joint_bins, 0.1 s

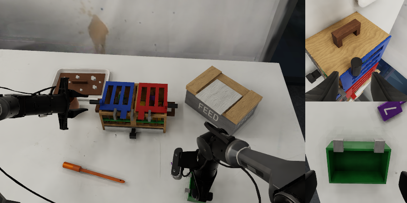R joints 26 82 -36 1 49 -53, 173 -186 68, 0 0 -100, 99 -11 0, 98. L joints 7 96 -47 -85 45 -1, 383 208 140, 56 -60 -57, 72 2 69, 38. Camera -152 -69 821, 63 5 -77, 8 -100 0

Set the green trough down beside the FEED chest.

128 128 128 128 128 128 255 128 128 128 128 128 128 97
